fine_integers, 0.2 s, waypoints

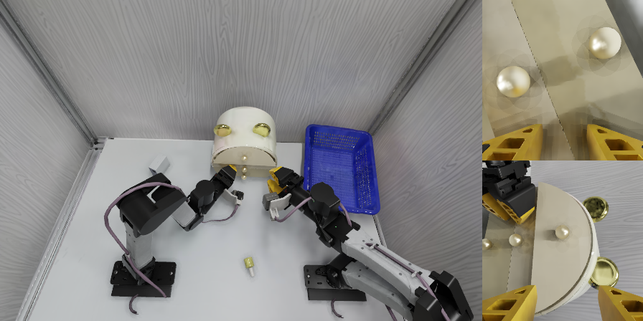R 255 -90 224, 70 69 -19, 28 -1 96, 43. L 345 42 98, 84 -51 -18, 3 38 -92, 31. Camera -103 18 930, 51 -1 -86, 2 -100 3
25494,-8952,22433,10361,19173,17134,4325,34477,4189,9808,-6453,18222,-12473,3080

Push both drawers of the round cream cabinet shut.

25483,-8931,22446,10360,19171,17137,4426,35407,4982,9822,-6777,17911,-11898,2984
